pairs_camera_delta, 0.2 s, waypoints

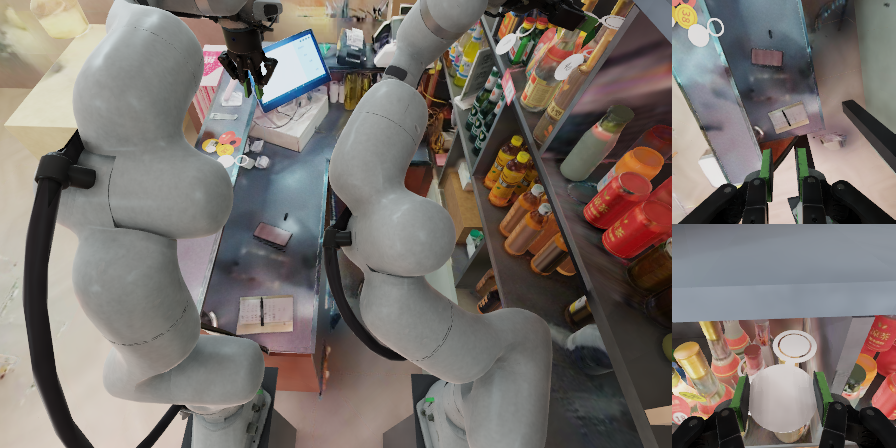R 457 -385 665, 94 21 26, -2 82 -57, 60. L -196 -319 864, 0 56 83, 96 22 -15, 24. Camera 991, 0 -55 -83

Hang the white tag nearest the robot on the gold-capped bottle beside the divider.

R: position x=+10 y=+2 z=+4 rotation rx=+0.7 ry=-2.1 rz=-1.5 grip=-40 | L: position x=+0 y=+0 z=+0 rotation rx=+0.0 ry=-0.1 rz=+0.0 grip=+1
